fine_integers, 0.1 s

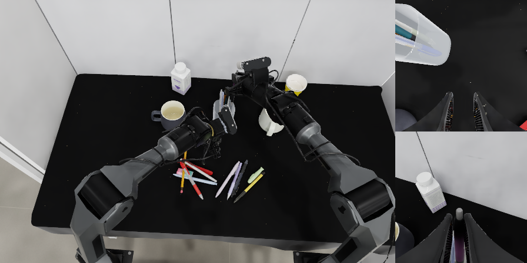R 497 -59 241, 79 40 -47, 41 -91 -10, 9. L 367 3 109, 39 -26 -88, -88 -39 -28, 19. Camera -48 51 900, 48 0 -88, 2 -100 1
49656,-5949,24143,-24210,-4379,-14182,946,36667,285,10860,-25019,17229,-7636,1908

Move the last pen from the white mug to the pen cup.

49655,-5098,24391,-23986,-4440,-14190,0,34276,487,9300,-23118,19403,-5601,1924
